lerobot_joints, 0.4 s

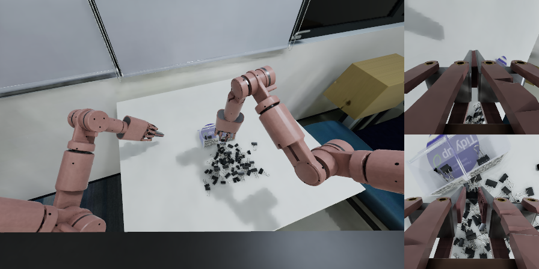R joints -41 109 87 -68 -9 99 39, 537 -88 87, 29 2 -96, -19 -98 -8, 17. L joints -109 -116 92 -108 -2 87 -64, 570 187 77, 48 -46 -74, 53 -52 67, 0. Torso joints 67. Base. Camera 59 0 658, 66 0 -75, 0 -100 -1
{"right_j1.pos": -41.4, "right_j2.pos": 109.0, "right_j3.pos": 86.7, "right_j4.pos": -68.2, "right_j5.pos": -9.5, "right_j6.pos": 98.5, "right_j7.pos": 38.5, "right_grip.pos": 21, "left_j1.pos": -108.7, "left_j2.pos": -115.9, "left_j3.pos": 92.1, "left_j4.pos": -108.0, "left_j5.pos": -1.8, "left_j6.pos": 87.0, "left_j7.pos": -64.2, "left_grip.pos": 0, "t1.pos": 66.7, "forward.pos": 0.0, "left.pos": 0.0, "turn_left.pos": 0.0}

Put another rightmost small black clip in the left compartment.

{"right_j1.pos": -38.6, "right_j2.pos": 108.1, "right_j3.pos": 80.7, "right_j4.pos": -64.9, "right_j5.pos": -2.9, "right_j6.pos": 91.8, "right_j7.pos": 18.2, "right_grip.pos": 14, "left_j1.pos": -108.7, "left_j2.pos": -115.9, "left_j3.pos": 92.1, "left_j4.pos": -108.0, "left_j5.pos": -1.8, "left_j6.pos": 87.0, "left_j7.pos": -64.2, "left_grip.pos": 0, "t1.pos": 66.7, "forward.pos": 0.0, "left.pos": 0.0, "turn_left.pos": 0.0}
